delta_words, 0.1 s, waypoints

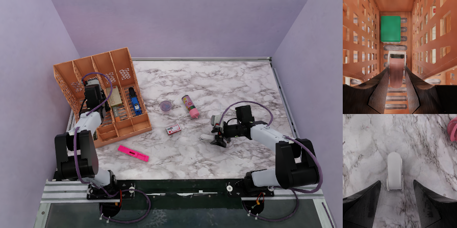R 212 925 383, -79 60 13, 16 0 99, 57. L -332 885 531, -27 65 72, 94 0 35, 26. Camera 961, 1 88 48, 100 -2 0

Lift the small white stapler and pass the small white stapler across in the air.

R right 1 down 8 away 1 tipnear 1 tipright 2 close 1 L up 1 away 1 tipaway 0 close 26
